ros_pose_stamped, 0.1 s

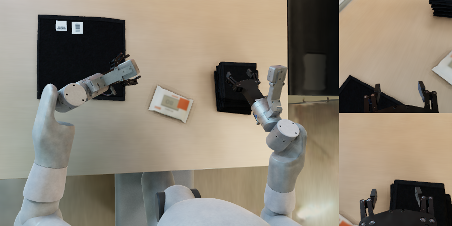R 455 -204 285, 79 16 -60, 17 -99 -4, 71. L 481 162 230, 47 -65 -60, -86 -48 -16, 71. Camera 308 190 1017, 2 -20 -98, -1 -98 20
right_pose: {position: {x: 0.4553, y: -0.2043, z: 0.2852}, orientation: {x: -0.891, y: -0.066, z: -0.446, w: 0.055}}
right_gripper: {position: 0.0706}
left_pose: {position: {x: 0.4808, y: 0.1617, z: 0.2301}, orientation: {x: 0.753, y: -0.484, z: 0.415, w: 0.163}}
left_gripper: {position: 0.0706}

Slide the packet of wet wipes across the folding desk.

left_pose: {position: {x: 0.4626, y: 0.1498, z: 0.2184}, orientation: {x: 0.712, y: -0.579, z: 0.354, w: 0.183}}
